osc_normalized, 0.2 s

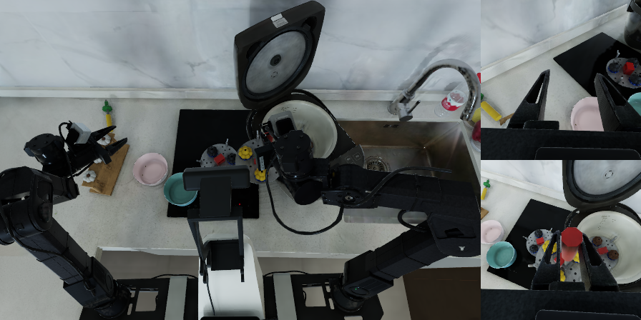R 307 -111 575, 84 25 -48, 29 -96 1, 20. L 408 314 419, 71 -65 -26, -68 -74 0, 50. Camera 20 -43 1116, 39 0 -92, -3 -100 -1

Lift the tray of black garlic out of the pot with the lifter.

[0.113, -0.116, 0.021, 0.003, 0.001, -0.194, 1.00, 0.000, 0.000, 0.000, 0.000, 0.000, 0.000, 0.01]
